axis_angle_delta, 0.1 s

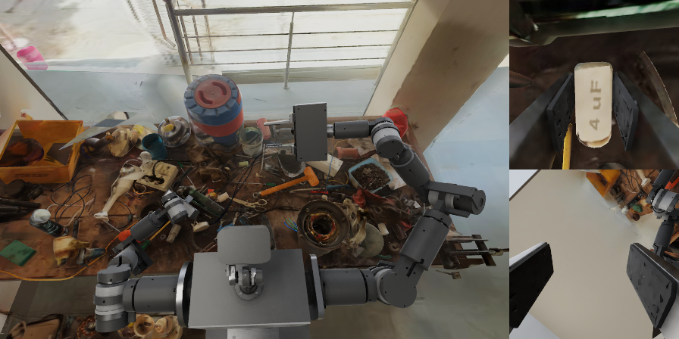R 381 -74 625, 11 98 -17, -66 -6 -75, 55. L 427 309 37, 29 3 -96, -57 -80 -20, 27. Camera -109 -31 1226, 53 1 -85, -3 -100 -3

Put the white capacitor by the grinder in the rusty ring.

right rotation: 0.10 0.98 -0.19 0.1; gripper: 5.6
left position: -0.2 -0.1 0.9; rotation: -0.97 0.04 0.25 0.2; gripper: 0.0
